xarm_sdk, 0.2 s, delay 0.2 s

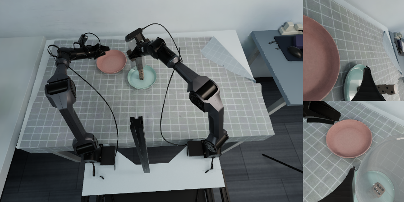R 440 61 264, 59 44 -68, 61 -79 2, 80. L 515 241 192, 50 -74 -45, -20 -60 77, 49. Camera -196 -7 937, 46 0 -89, -4 -100 -2
right.set_servo_cartesian([439.8, 61.5, 264.2, 178.6, -47.3, 38.8])
right.set_gripper_position(680)
left.set_servo_cartesian([515.0, 240.7, 191.7, 120.3, -26.7, 19.5])
left.set_gripper_position(414)

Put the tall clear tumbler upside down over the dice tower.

right.set_servo_cartesian([446.4, 48.7, 272.2, 179.3, -48.3, 38.4])
right.set_gripper_position(334)
left.set_servo_cartesian([515.2, 240.7, 191.8, 120.3, -26.6, 19.5])
left.set_gripper_position(422)
